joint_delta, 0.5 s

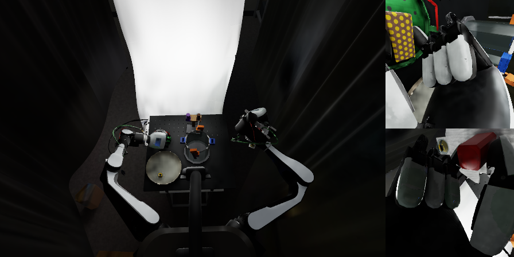R joints 9 -59 61 122 82 151, 451 -336 214, -4 -4 -100, -88 47 2, 26, tips 39 97 69, 43 48 76, 23 76 1, 39 72 -12, 53 71 -25. L joints 41 -77 117 80 -78 53, 535 191 27, 23 -2 -97, -20 -98 -3, 26, tips 33 -98 76, 36 -49 83, 15 -76 10, 30 -76 -4, 44 -76 -15. Camera -127 35 1157, 54 -3 -84, -4 -100 1

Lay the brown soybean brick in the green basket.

R500500500500500500474t500500500i500500500m500500500r500500500 L507490511495493503492t500499500m500500500r500500500
